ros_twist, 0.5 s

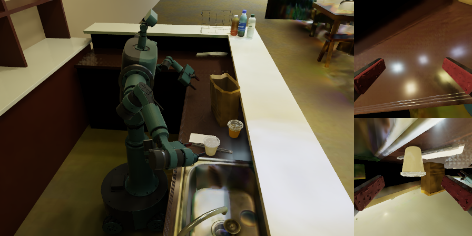R 388 -326 267, 77 56 -31, -59 81 0, 86. L 482 406 264, 73 -4 -69, -36 -87 -33, 86. Base. Camera 237 -1273 1112, 5 82 -56, 100 -6 0

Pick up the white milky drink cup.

right_twist: {linear: {x: 0.058, y: 0.055, z: -0.030}, angular: {x: 0.00, y: -0.01, z: -0.17}}
right_gripper: {position: 0.086}
left_twist: {linear: {x: 0.000, y: 0.000, z: 0.000}, angular: {x: 0.00, y: 0.00, z: 0.00}}
left_gripper: {position: 0.086}
cmd_vel: {linear: {x: 0.000, y: 0.000}, angular: {z: 0.000}}
